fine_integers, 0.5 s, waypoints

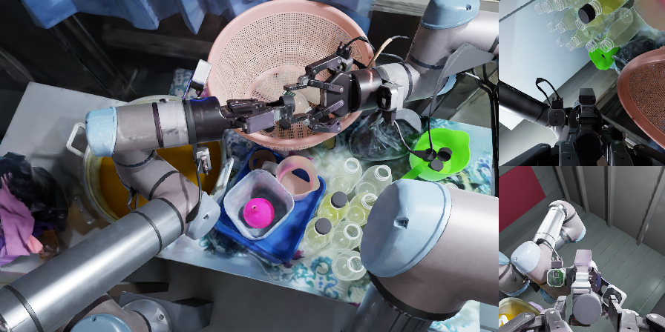R 486 13 367, -44 87 22, 70 18 69, 52. L 474 26 365, 40 -88 -26, 56 46 -69, 32. Camera 190 -30 928, 29 16 -95, 19 -98 -10
48639,1320,36657,-2446,-15137,-15589,5180,47419,2630,36472,3549,20244,-13021,3178

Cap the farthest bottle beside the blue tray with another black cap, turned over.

48339,1755,36972,-2431,-15128,-15585,5164,47285,2666,36548,3545,20213,-13025,13
